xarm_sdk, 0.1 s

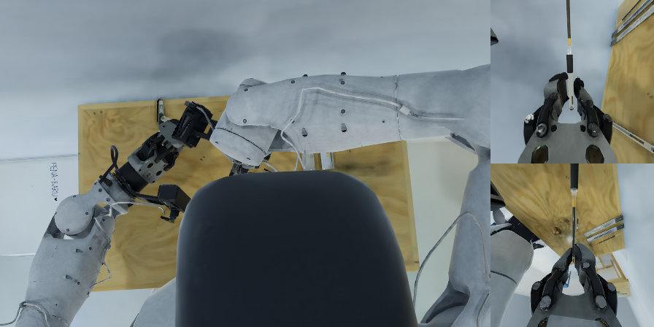R 308 -11 212, -1 0 -100, 87 -50 -1, 3. L 370 109 150, 61 -79 5, -26 -26 -93, 10. Camera 132 13 1259, 15 -1 -99, -7 -100 0
right.set_servo_cartesian([307.5, -10.8, 212.2, -179.5, 0.6, 60.2])
right.set_gripper_position(24)
left.set_servo_cartesian([369.6, 109.1, 150.1, -86.8, -21.2, -143.3])
left.set_gripper_position(70)

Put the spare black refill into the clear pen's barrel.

right.set_servo_cartesian([311.2, -4.7, 209.7, -179.6, 0.5, 60.1])
right.set_gripper_position(0)
left.set_servo_cartesian([369.6, 109.1, 150.1, -86.7, -21.2, -143.3])
left.set_gripper_position(0)
